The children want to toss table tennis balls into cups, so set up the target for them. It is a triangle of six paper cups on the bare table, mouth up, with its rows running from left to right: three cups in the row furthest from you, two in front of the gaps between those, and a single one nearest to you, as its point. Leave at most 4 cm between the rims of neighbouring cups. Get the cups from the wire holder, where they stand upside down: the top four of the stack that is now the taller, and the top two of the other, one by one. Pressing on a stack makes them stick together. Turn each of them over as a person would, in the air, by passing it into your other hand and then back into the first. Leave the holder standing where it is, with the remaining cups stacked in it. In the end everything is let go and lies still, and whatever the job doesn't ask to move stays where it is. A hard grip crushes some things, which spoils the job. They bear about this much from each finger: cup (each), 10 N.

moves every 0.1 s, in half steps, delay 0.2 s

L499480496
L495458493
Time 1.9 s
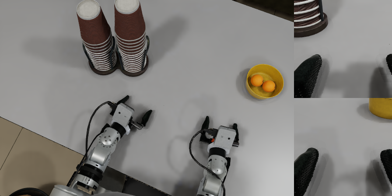C570 R558735313524530593597501475078e529709230 L492737328554527580583499444078e451710250

L494420490502498499500
L494394490504496499500
L488366502513486495500
L485352517523476493500
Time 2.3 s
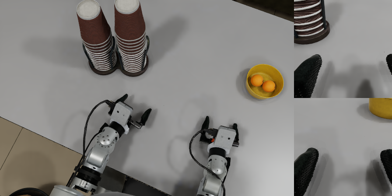C570 R558735313524530593597501475078e529709230 L492726327553526581584499446078e451710249

L482344532529466491500
L480342542533462492500
Re500500500 L481402529520472497500e530496540
L478412543518472497500
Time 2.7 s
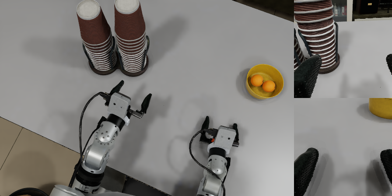C570 R558735313524530593597501475078e529709230 L490698332540508591591501459078e455709253

L479402564519470495500
L479374585527466492500
L475386591523464493500
L479420573516472496500
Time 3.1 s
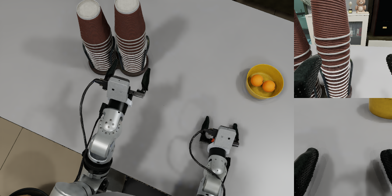C570 R558735313524530593597501475078e529709230 L488678342525492597597501475078e463706265

L481446552510480498500
L487478527504488500500
L492486514503494503500
L497492503
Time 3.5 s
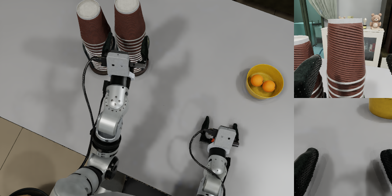C570 R558735313524530593597501475078e529709230 L485667352512485598599499487078e468700275

L501490502
L503490501
L503490501
L502494499
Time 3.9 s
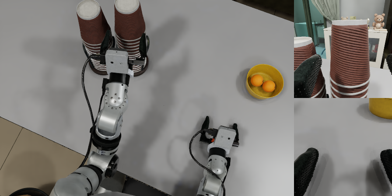C570 R558735313524530593597501475078e529709230 L485667353511485598599499488078e468699276

L502496499
hold
hold
hold
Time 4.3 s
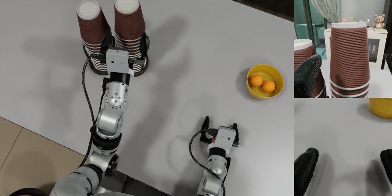C570 R558735313524530593597501475078e529709230 L485666353511485598599500488078e468699276

hold
L499496524
L500492549
L500496562
L504506561
L505508552
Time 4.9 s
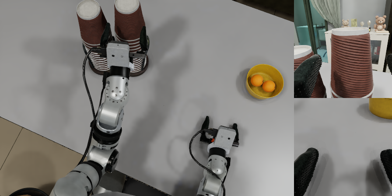C570 R558735313523530593597501475078e529709230 L485664359511484598599502489078e468696280

L505506545
L504506537
L503504531
L501502519
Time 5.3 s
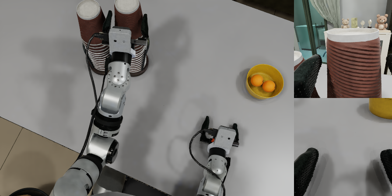C570 R558735313523530593597501475078e529709230 L486665367511485598599502489078e468692284

L501498508
hold
L500494500
L500494500
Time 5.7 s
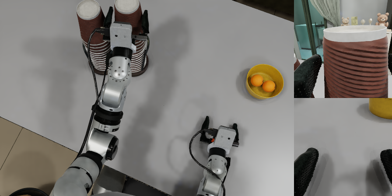C570 R558735313523530593597501475078e529709230 L486666369511485598599502489078e468690285

L500494500
L500494500
hold
hold
hold
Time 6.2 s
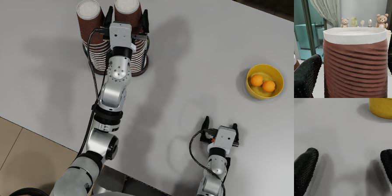C570 R558735313523530593597501475078e529709230 L486666369511485598599501489078e468690285

hold
L500500500502498499495
L500500500502500499495
L500502500500500500495
L502506499497500499495
L500506500497498499495
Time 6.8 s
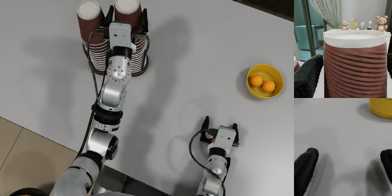C570 R558735313523530593597501475078e529709230 L486665369511483598599500489073e468690285

hold
hold
hold
hold
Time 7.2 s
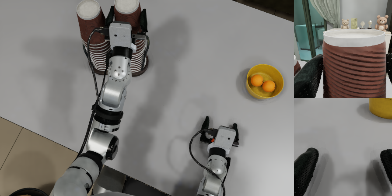C570 R558735313523530593597501475078e529709229 L486665369511484598599500489070e469690285

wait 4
R499480496 L500480500
R496458495 L500458500
R493424492 L497412499
R492402490502498499500 L493378498
R479398484508484493500 L494372496503502501500
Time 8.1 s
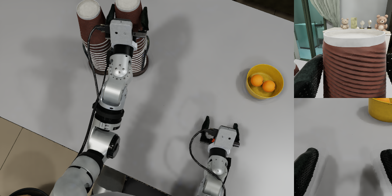C570 R557727312523530593597500476078e529709227 L487655369511484598599500489070e470684288

R467404481513472489500 L495386493
R452414480520458484500 L499432460504516505500
R443416481525450482500 L505468425511526506500
R439418481528444478500 L513494384523542508500
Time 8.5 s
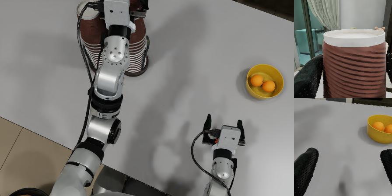C570 R553713309513523596599494488078e532709223 L486637367514482597599500486070e470677292

R441416480530444478500 L523496358529552508500
R443416479530444478500 L535520358536562510500
R446418478531446480500 L552538367540568510500
R450418476530448478500 L564558383542574509500
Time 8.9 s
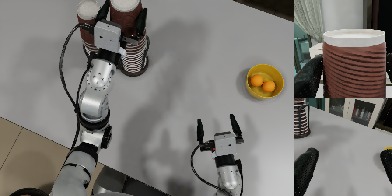C570 R542700306480508598596481521078e538707219 L489640347540472587591508460070e463687287

R449418474530448478500 L571560389546578508500
R453420473528448478500 L571568394548578507500
R455422472527448481500 L570576398548578507500
R458424473527450481500 L568582399546576508500
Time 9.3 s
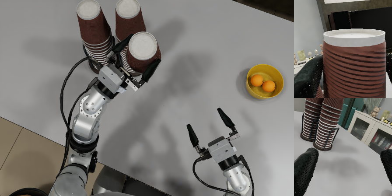C570 R532687302449497586580462546078e544703220 L501654328575460553564526428070e454701275

R460426475527450481500 L564588400544576509500
R468438478523458482500 L551578416537562507500
R478450481518466487500 L537566434528550506500
R491472488509482495500 L517538461516528502500
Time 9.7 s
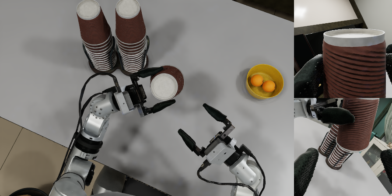C570 R523674297424493565557444560078e549700226 L514668311591458504526548417070e453704271

R502486495502494499500 L504520483508514499500
R509494501 L496504495
R509496501 L496500500
R509494501 L494498502
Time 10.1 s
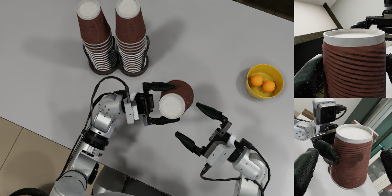C570 R520671296419494558549440563078e551698229 L517673306591460489514555418070e455704272

R509494501 L494498502
R509494501 L494498502
R507496502 L496498501
R505498502
